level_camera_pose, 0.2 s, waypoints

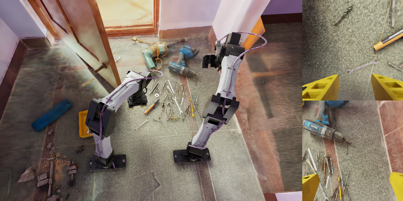R 334 702 589, 2 87 49, 100 1 -7, 94. L -91 843 412, -9 99 -6, 97 10 21, 41. Camera 964, -1 88 47, 100 1 0
R584675397502587549600501493094 L477711353491599494597510521041

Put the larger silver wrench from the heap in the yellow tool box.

L485713355482598498595518527041
